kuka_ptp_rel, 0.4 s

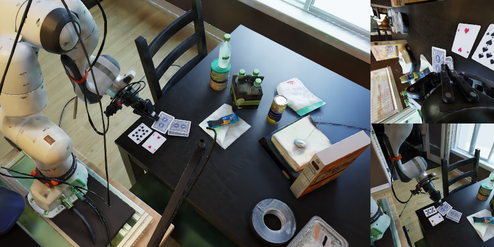R joints 1 14 9 -152 -84 122 75, 386 -104 93, 17 -80 -58, -11 57 -81, 3. Camera -122 -636 1171, 44 33 -84, 60 -80 0

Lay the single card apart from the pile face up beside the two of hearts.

PTP_REL {A1 -0.10, A2 0.03, A3 0.12, A4 0.05, A5 -0.01, A6 -0.05, A7 0.01}
GRIP(0.0)
